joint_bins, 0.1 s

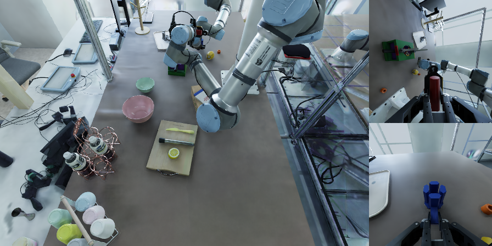R joints 24 -68 106 -131 99 166, 299 -401 37, -16 -68 -71, -98 22 0, 21. L joints -47 -127 -100 -170 -145 -108, 355 33 419, -25 -87 -41, -11 -40 91, 27. Camera 397 1114 1000, 1 -59 -81, -100 -2 1

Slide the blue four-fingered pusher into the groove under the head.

130 126 141 131 130 129 0 128 128 128 128 128 128 0
